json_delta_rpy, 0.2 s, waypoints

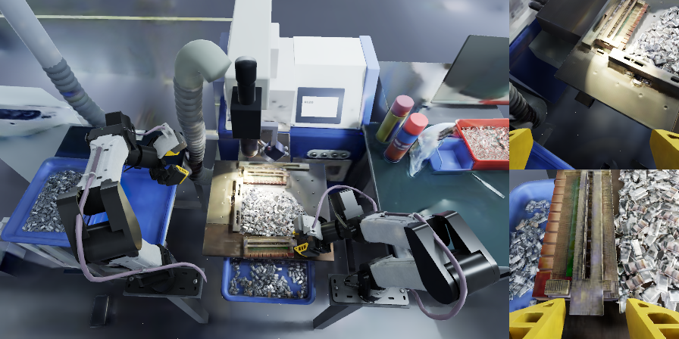R 129 -93 25, -4 79 -62, 100 6 2, 40. L 292 257 172, 36 -62 -70, -87 -49 -1, 78. Camera -187 22 871, 55 2 -83, 4 -100 0

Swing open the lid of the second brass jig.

{"right": {"position": {"x": -6.3, "y": -2.9, "z": -5.1}, "rotation": {"roll": -0.5, "pitch": 1.1, "yaw": -0.5}, "grip": 0.32}, "left": {"position": {"x": 0.1, "y": 0.9, "z": -3.9}, "rotation": {"roll": 0.5, "pitch": 1.5, "yaw": 0.6}}}
